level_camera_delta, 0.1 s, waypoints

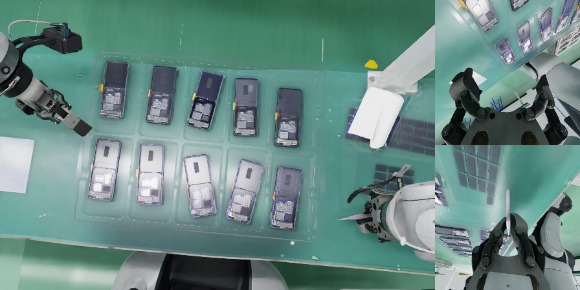R 294 795 -15, 0 100 1, 17 1 -99, 7. L -268 695 154, 33 89 -30, 78 -44 -45, 119. Camera 847, 0 99 15, 100 0 0

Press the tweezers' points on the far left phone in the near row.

R506512504500507494493 L501499500499501500501
